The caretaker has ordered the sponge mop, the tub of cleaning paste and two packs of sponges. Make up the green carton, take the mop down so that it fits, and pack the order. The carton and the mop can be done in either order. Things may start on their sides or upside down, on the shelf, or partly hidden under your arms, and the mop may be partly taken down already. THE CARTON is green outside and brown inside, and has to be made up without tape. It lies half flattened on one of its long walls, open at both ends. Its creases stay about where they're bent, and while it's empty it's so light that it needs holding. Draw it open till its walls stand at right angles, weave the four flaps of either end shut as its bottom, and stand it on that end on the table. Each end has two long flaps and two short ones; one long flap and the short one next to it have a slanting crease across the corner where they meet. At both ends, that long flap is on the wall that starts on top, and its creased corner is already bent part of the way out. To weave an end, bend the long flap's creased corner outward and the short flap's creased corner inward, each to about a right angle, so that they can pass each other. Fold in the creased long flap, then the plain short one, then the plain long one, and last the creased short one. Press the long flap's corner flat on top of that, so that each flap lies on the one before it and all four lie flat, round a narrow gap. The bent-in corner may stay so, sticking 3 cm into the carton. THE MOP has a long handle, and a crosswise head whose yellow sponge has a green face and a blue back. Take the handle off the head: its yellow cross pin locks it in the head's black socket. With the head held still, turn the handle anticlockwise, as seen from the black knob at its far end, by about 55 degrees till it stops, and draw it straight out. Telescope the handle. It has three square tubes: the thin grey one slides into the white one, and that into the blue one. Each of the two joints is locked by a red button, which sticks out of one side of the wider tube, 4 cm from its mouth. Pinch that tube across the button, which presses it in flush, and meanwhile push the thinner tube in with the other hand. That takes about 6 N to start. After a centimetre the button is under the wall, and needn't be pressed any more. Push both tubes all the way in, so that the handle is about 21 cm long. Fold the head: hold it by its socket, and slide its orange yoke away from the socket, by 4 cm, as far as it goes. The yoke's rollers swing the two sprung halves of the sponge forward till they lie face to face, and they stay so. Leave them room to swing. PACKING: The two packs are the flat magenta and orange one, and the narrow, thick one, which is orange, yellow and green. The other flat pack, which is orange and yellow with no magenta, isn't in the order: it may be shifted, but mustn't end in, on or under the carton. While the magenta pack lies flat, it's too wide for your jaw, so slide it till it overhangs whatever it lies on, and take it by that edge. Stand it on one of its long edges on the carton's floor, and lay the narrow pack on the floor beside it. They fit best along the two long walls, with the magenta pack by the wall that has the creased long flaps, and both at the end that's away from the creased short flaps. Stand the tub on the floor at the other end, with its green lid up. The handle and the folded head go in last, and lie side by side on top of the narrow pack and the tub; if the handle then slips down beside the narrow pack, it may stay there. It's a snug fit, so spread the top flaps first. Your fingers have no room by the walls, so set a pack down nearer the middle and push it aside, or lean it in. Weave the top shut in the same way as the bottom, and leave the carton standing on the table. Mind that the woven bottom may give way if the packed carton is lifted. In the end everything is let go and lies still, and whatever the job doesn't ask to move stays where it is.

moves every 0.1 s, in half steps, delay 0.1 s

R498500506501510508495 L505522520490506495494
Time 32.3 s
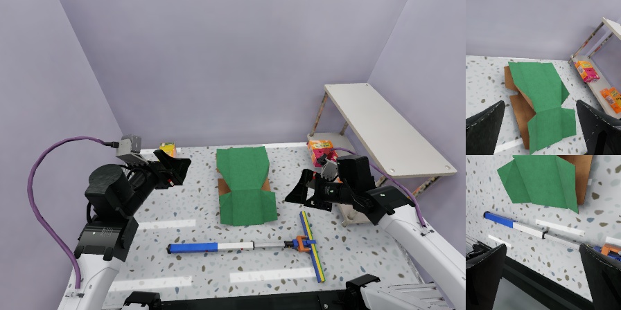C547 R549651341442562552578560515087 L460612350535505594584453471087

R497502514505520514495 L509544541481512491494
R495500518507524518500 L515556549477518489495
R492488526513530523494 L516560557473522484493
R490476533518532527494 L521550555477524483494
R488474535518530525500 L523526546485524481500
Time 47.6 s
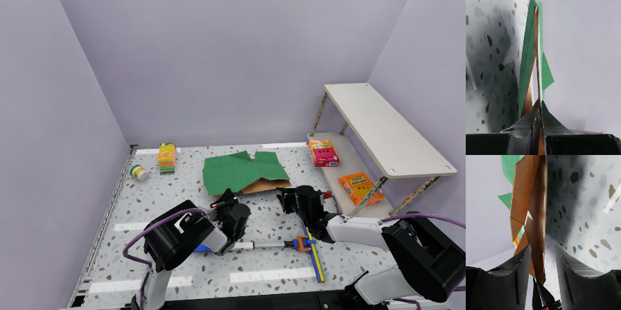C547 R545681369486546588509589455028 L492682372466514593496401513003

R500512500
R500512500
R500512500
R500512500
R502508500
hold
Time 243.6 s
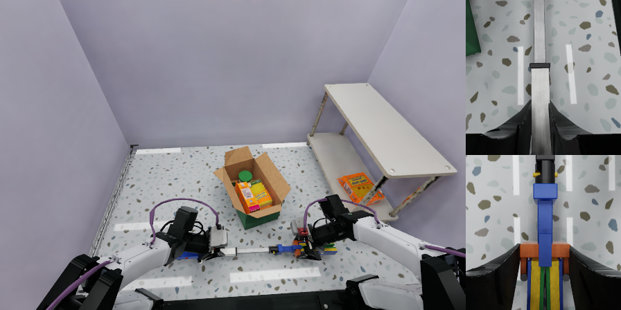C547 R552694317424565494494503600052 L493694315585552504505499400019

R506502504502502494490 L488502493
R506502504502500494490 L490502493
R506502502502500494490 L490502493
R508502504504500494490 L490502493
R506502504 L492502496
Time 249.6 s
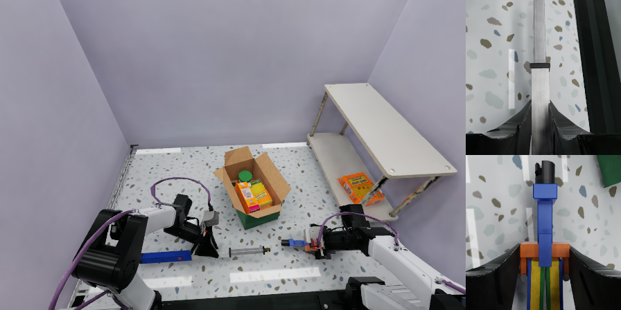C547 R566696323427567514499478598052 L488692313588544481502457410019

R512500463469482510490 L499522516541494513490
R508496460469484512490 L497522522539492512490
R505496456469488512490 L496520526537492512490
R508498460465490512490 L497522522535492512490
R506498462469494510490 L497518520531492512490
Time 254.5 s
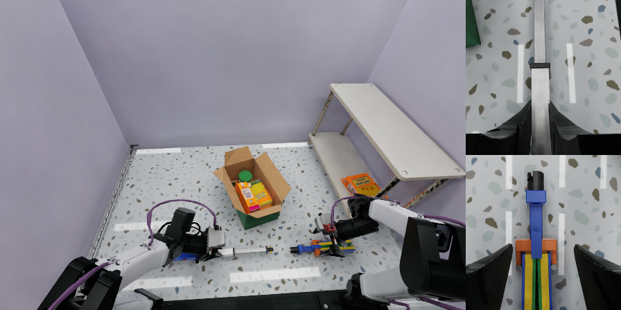C547 R571693322424564496492497600070 L491695315584553505507498400019

R424496473485502521500
R425502481489506521494
R420500493493506524494
R410500492494504526495
R410500496496504526494
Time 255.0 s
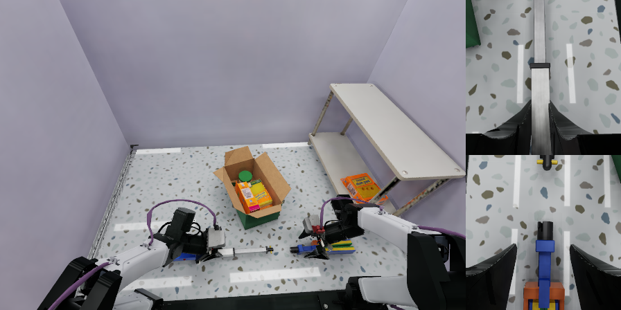C547 R554692317416553490489501599062 L491695315585553505507498400019

R422498503497508524495
R431496510499508522500
R451492513501508516500
R459494515501506512489
R463498510501504508489
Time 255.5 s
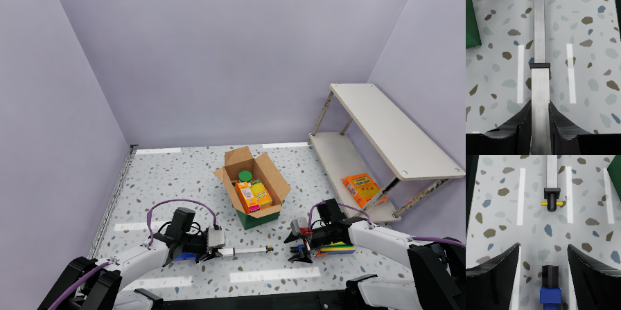C547 R543693317411545491492504600054 L491694315585553505507499400019

R466502504502502506492
R470506502
R476508504
R480510505
R482514503
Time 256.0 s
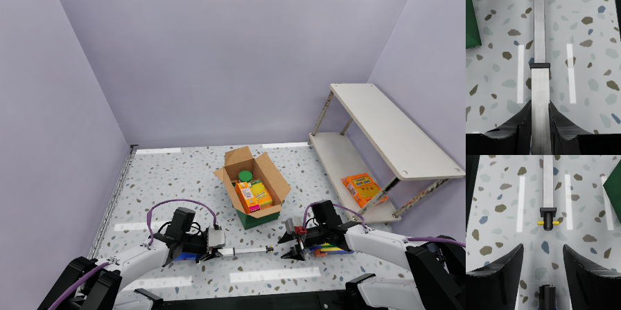C547 R537693316409541490491504600046 L491694315585553505507499400019

R484516505
R490516507504504496500
R496514508504504496500
R500512508506504496500
R502512506504504496500
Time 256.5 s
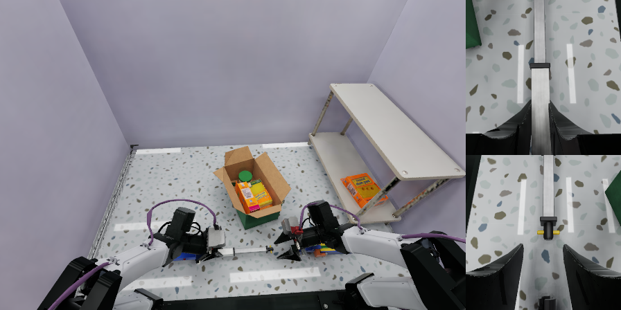C547 R535693316409540490491504600046 L491694315585553505507499400019

R502514504504504494500
R502514502504504494500
R502512502502502494500
R502508502
R500502504
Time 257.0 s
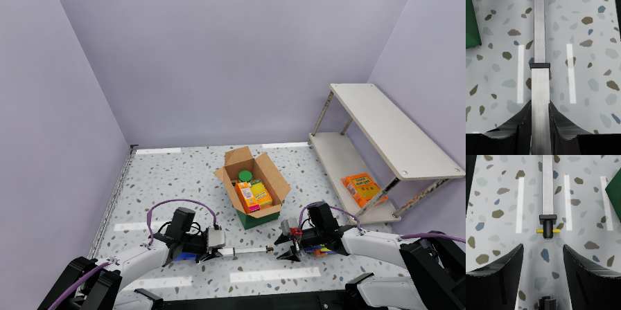C547 R535695316409542492492504600046 L491694315585553505507499400019

hold
hold
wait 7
R490498503
R482500503
R478500505
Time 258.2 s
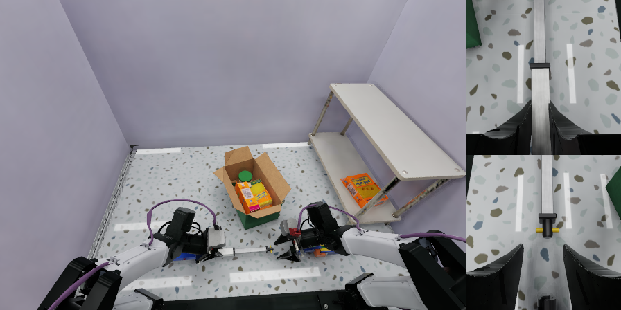C547 R535695316410542491492503600046 L491694315585553505507499400019

R479502509
R481500513
R481500513
R481500513
R485500513
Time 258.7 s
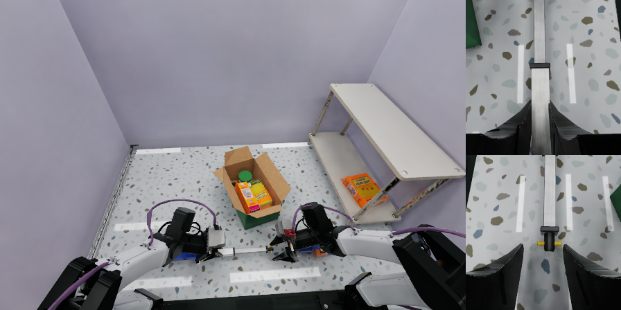C547 R531696316410542490490503599046 L491694315585553505507499400019

R489498513
R495498514
R497496512
R497498512
R497498510
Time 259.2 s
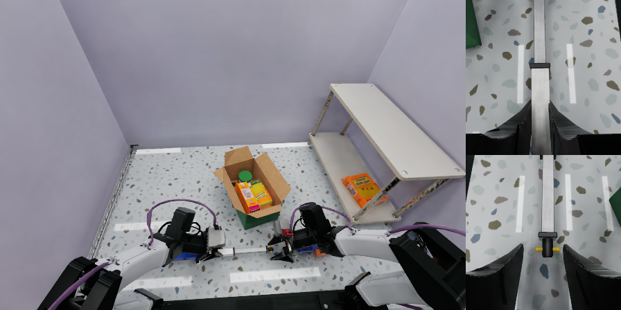C547 R530696316410542491491503600046 L491694315585553505507499400019

R497498510
R498498508
R498496506
R498496504
R500496504
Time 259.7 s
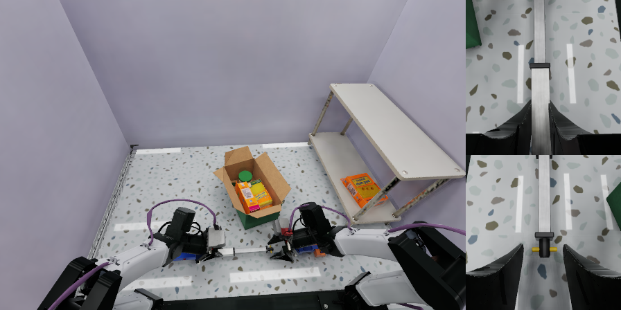C547 R530696317410542492492503600046 L491694315585553505507499400019

hold
hold
hold
hold
hold
R502502498500500500460
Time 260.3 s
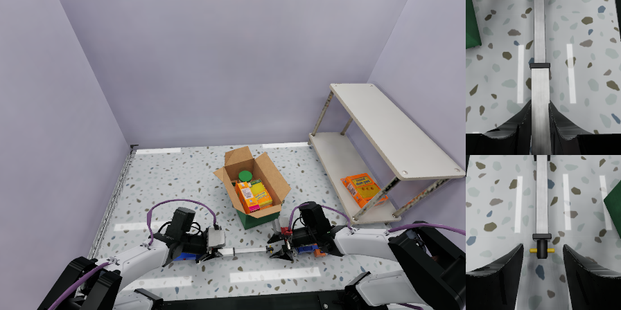C547 R529695318410542492493503600046 L491694315585553505507499400019

R500500498500500500460
R500502498500500500467
R502502500502500500474
R502502500502500500474
R502502500500500500474
R498508498 L504506498
R496514498 L506512498
R494510498 L514510499
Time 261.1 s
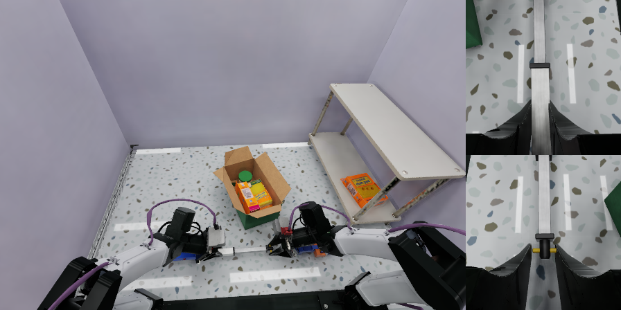C547 R529696317410542492492504600027 L491695315584553506508498400019

R492506500 L520506499
R484500497 L536500502
R476500497 L550498503
R466500498 L568500504
R464498500 L572498506
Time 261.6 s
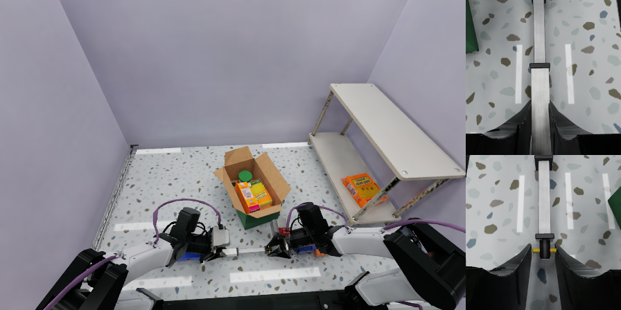C547 R528697317410543491492505600027 L495696315584553505508497400019

R468496504506500504490 L560496510
R469492508508500504490 L553492511506498498490
R469490510508500506490 L549492513508498497490
R471490510508500506490 L547490513508498497490
R471492510508500504490 L543494513508498497490
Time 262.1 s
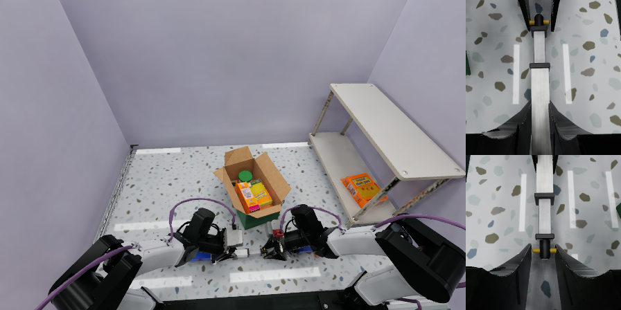C547 R524699316411544490492506600027 L505697315584555503507495400019

R473492510508500504490 L537494512508498497490
R477492511508500504490 L531492512508498497490
R479494513508500506490 L527496514508496497490
R479496513508500506490 L525498514508496497490
R481500513508500506490 L519502513508496497490
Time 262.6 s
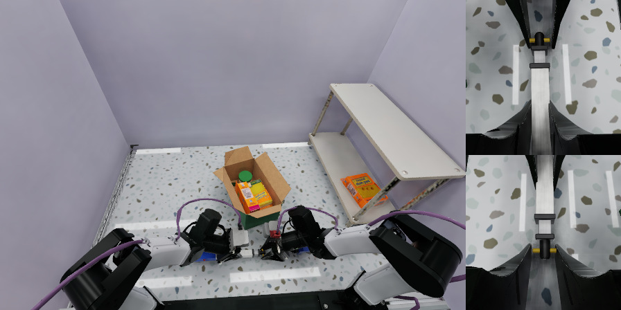C547 R522700315411544490492507600027 L508699315584555503507495400019

R485502511508500506490 L513504511508498497490
R487498511510500507490 L511500511508498497490
R489498509508500504490 L509500509508498497490
R492498505506500502490 L508500506508498497490
R494498506506500502490 L508498504506498498490
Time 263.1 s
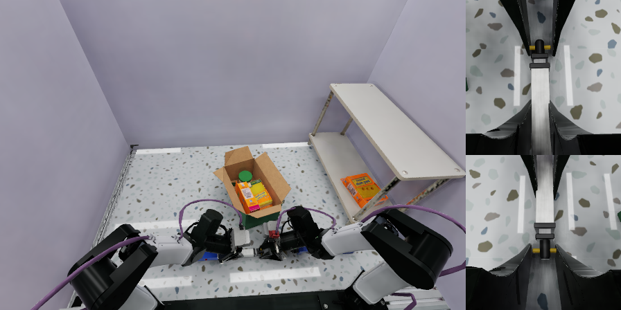C547 R521700316410543491492505600027 L509699316584554504507496400019

R494498504 L506498502506498498490
R494498504 L506498502506498498490
R494498504 L506498502506498498490
R496498504 L504498502
hold
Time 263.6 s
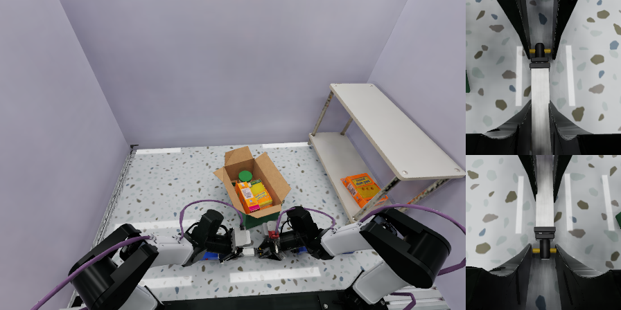C547 R521700317410543492492503600027 L510699317584554505507498400019

hold
hold
hold
hold
hold
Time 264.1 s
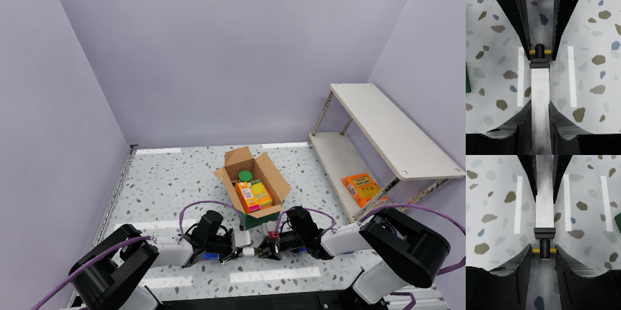C547 R521700317410543492492503600027 L509699317584554506508499400019

L502498500500500500527
L502498500500500500527
L502500500500500500525
R500502496 L492506500
R502502492 L488510497496498506500
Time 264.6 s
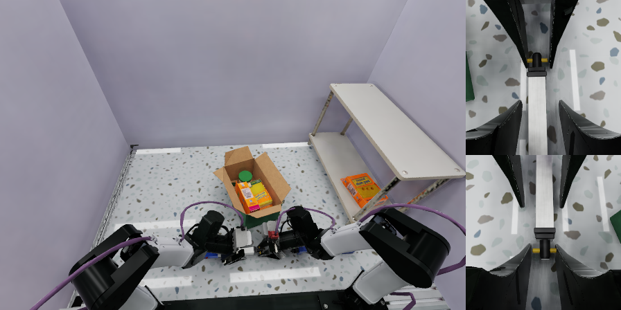C547 R520700318410543493493501600027 L511698317586551506507501400045

R502502492 L488510497494498506500
R502502492 L488510495494500506500
R502502492 L490476495496500506514
R502502492 L492438498498500504514
R502502492 L466434502500500500510
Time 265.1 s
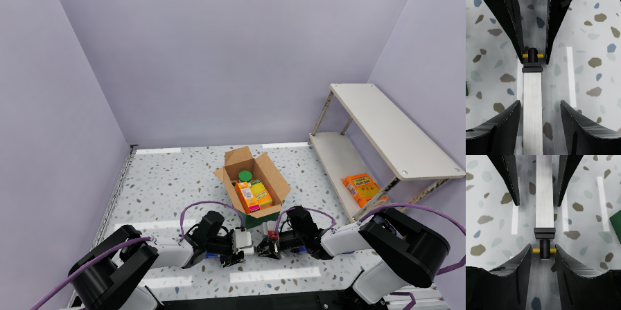C547 R520700318410542493493501600027 L510697315584554504507497400058

R502502492 L442450504
R502502494 L414490495
R502502494 L401518480494504508500
R502502494 L400526466492508507500
R502502494 L402522460492510505500
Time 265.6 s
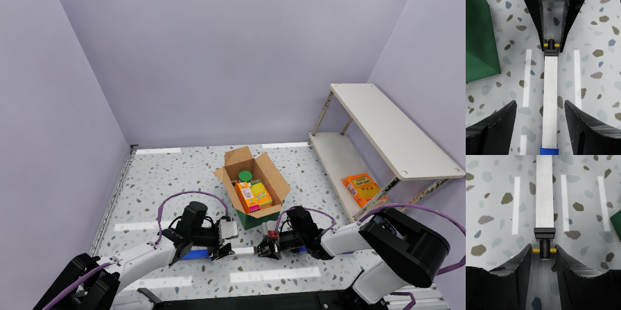C547 R520700318410542493493501600027 L497688320585552512513502401059

R502502494 L406518460494512504500
R500502496 L413518454492514501500
L425516453492516501500
L448510459494516500500
L478514467496518496500
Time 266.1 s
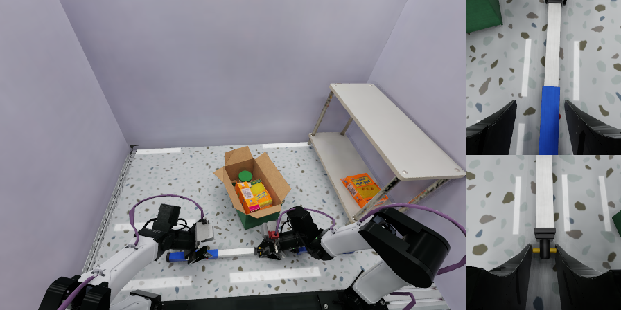C547 R521700317410542493493502600027 L479691317582556512514500401059

L497520478498516494500
L505526484498512494500
L505520488498508494500
L505520490498504494500
L505522488498504494500
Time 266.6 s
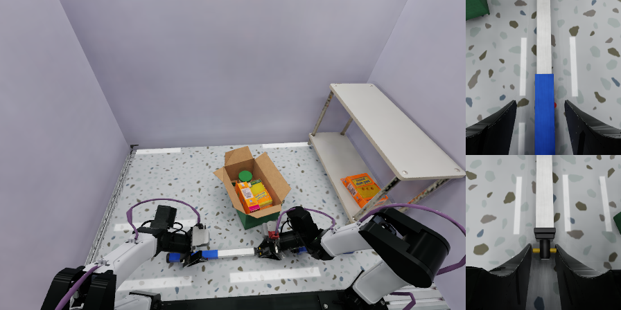C547 R521700317410542492493502600027 L478694316583556508509501400059

L505528486496504494500
L505528486496504494500
L505526488496504494500
L505524488498504494500
L505518488498504494500
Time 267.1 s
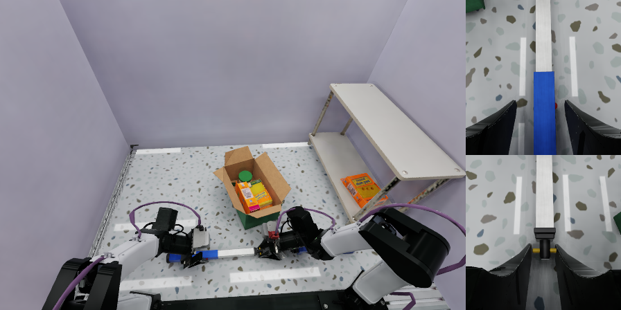C547 R521700317410542492493502600027 L478698316583556507508500400059

L505512488498502494500
L505508488496502494500
L503508486496502494500
L503508484494502494500
L503508482494502494500
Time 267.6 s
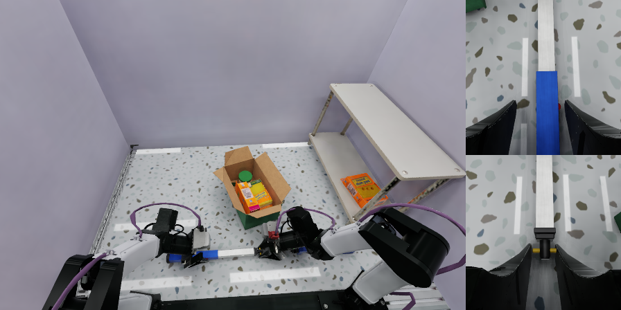C547 R521700317410542492492503600027 L478698316583555508508502400059

L503506484494502496500
L503504490
hold
hold
hold
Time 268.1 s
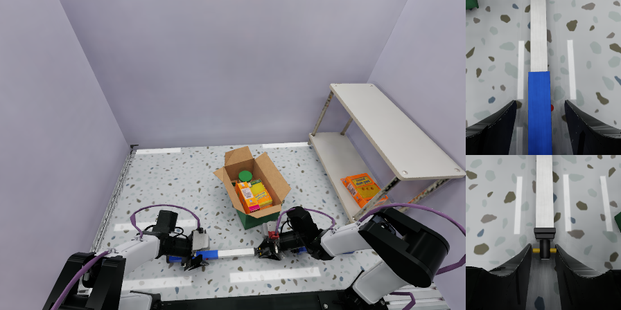C547 R521701317410543492492503600027 L478699314584554506508499400059

hold
hold
L500500500500500500460
L500500500500500500460
L500500502500500500460
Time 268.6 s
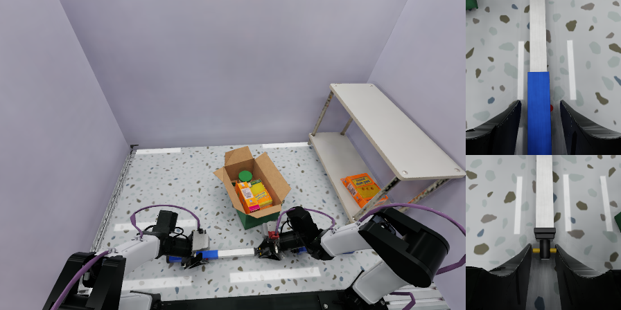C547 R521701317410542492492503600027 L478699314584554506507499400036

L500500500500500500476
L500500500500500500476
L500500500500500500476
R498488498 L504490496
R498478494 L506480492
R496476494 L514478493
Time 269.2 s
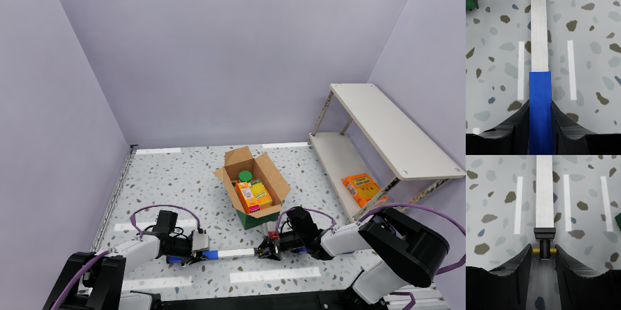C547 R521700317410543492492503600027 L478699314584553506508499400024

R494476496 L520478495
R486484499 L544484503
R476488502 L564488506
R464484506504502504490 L585486515
R459482513508502506490 L589484522508498499490
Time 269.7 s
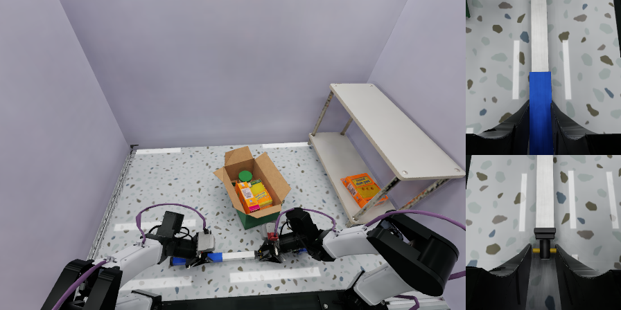C547 R520700314411545490492506599027 L484698312584555503507495400024

R463478520509504509490 L575484525510498497490
R467478522509504509490 L566484528510496495490
R468476524511504509490 L560482528512496495490
R466476524511504509490 L556482528512496495490
R468478524511504509490 L548482527512496497490
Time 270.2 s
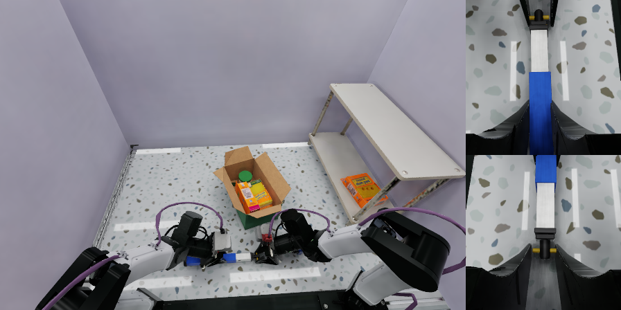C547 R517700312412546488491508599027 L496699312583555502507494400024

R472480524511504511490 L542484527512496497490
R474482524511504511490 L538484526512498497490
R474482524511504511490 L536486526510498497490
R476486525509506509490 L533490524510498499490
R479490523509504509490 L531492524510498499490
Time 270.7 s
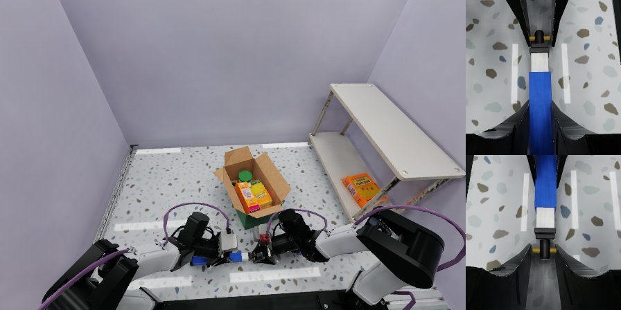C547 R515700313411545488491507599027 L500699312584554503507495400024

R481494521510504507490 L521496521510496499490
R485498521510504507490 L513500519508498500490
R489498519508506504490 L509500517508498500490
R491498517508506502490 L509500515508498500490
R493498516506506502490 L507500512506498502490
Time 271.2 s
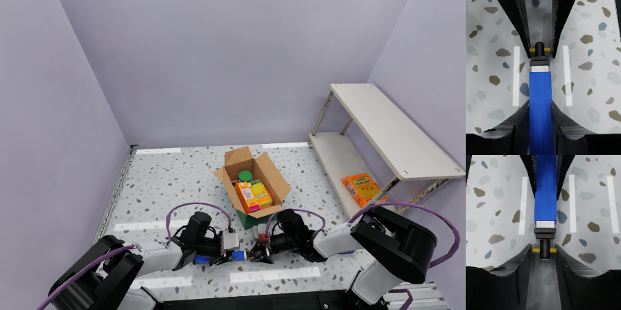C547 R514700314410543489490505599027 L501699314585553504507496400024

R493498516506506502490 L507500512506498502490
R493498516506506502490 L507500512506498502490
R493498516506506502490 L507500512506498502490
R495498514506506500490 L505500512506498502490
R497498514506506500490 L505500510506498502490
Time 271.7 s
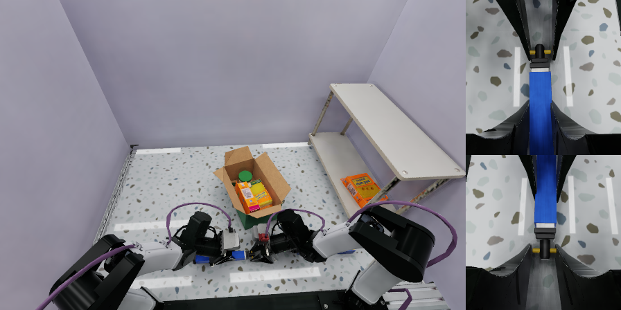C547 R513700314410542489490505599027 L502699314585553504507496400024

R497498512506504500490 L505500510506498502490
R497498512504504500490 L505500510506498502490
R499498510 L503500508
R499498510 L503500508
R499498510 L503500510
R499498510 L503500510
R499498510 L503500508
R499498510 L503500508
R500498508 L503500508
R500498508 L503500508
R499498510 L503500510
R499498510 L503500508
R499498510504504500524 L503500510504498502523
R499498510504502500524 L503500508504498502523
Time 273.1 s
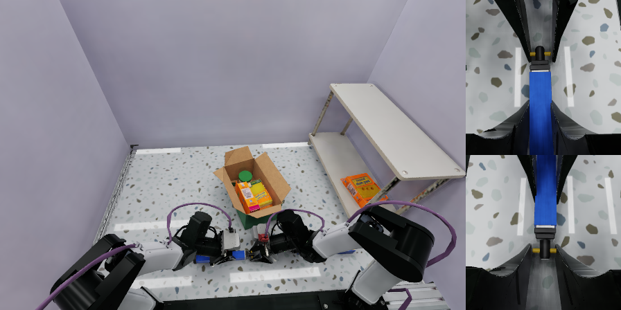C547 R513700314410542490491504599027 L502699314585552504507497400024

R499498510504502500523 L503500510504498502521
L503490514506496500500
R502500496 L503488514506496498500
R502500494 L503486512
R502500494 L505486508
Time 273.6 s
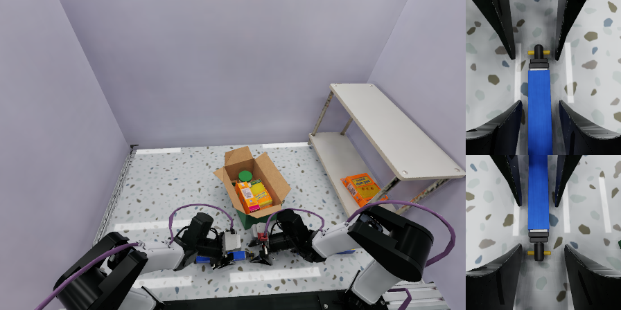C547 R512700316410543493493502600049 L502701314583555505508497400045

R502500494 L505486508
R502500494 L506486506
R502500496 L504490504
R502500494 L502494502
R502500494
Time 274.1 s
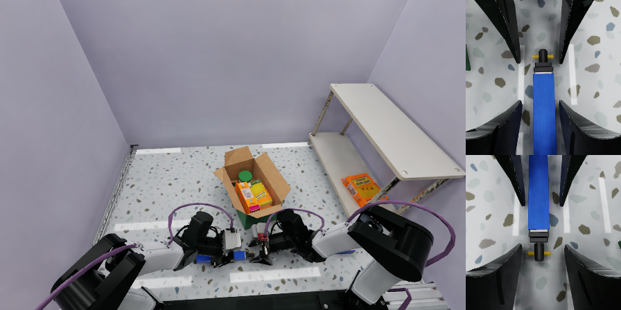C547 R512700316410543493493502600049 L502699315584554506508500400045

R502500496
hold
hold
hold
hold
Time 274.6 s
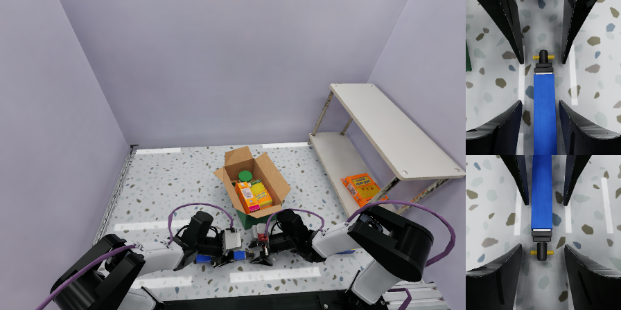C547 R513701315410543491491502600050 L502699315584554507508500400045

hold
R524482496 L508498499498500508500
R549466493500502498500 L516494499497502516500
R567454490 L520492499497500522500
R581456485499500488500 L518496495494498532500
R588476475492498473500 L513504491492494540500
R592490472486496463500 L499514488490494535500
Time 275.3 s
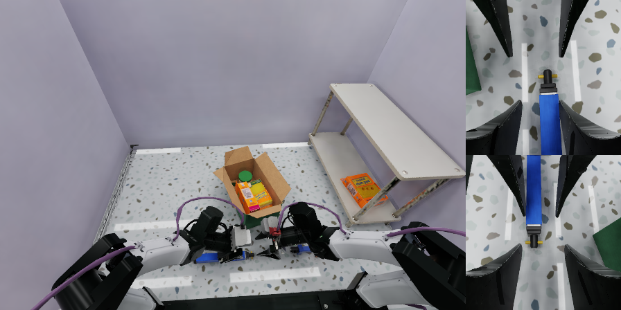C547 R520688318408540496494495600050 L509694317581558506505503400045

R589482480487496459500 L485522489490494527500
R569492480486496467500 L471536488489492521500
R576496477486496465500 L469536488489494517500
R584500475486498463500 L477530491491494513500
R581492483488498465500 L479526491491496511500
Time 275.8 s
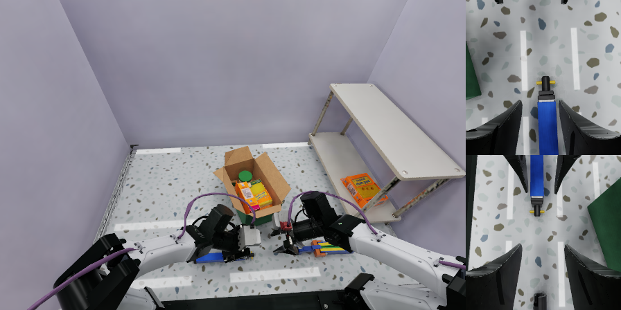C547 R533681317417555495493499600050 L511693316576565506506502400045

R587488489492498463506 L482524493493496510500
R595496488493498459506 L486520493494498508500
R607504487493498455505 L490514495496498506500
R585510485492498463500 L492510496
R587520483492496463500 L496504500
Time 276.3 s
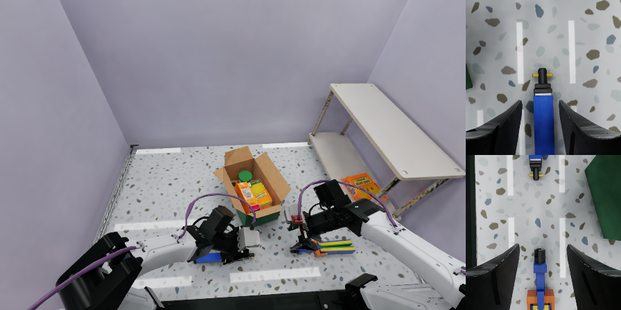C547 R548674319427569497495498600056 L509696315572569505507499400045

R591530486492496461500
R607532493493498457500
R585526493494498464500
R583534491494496464500
R585540491494494464500
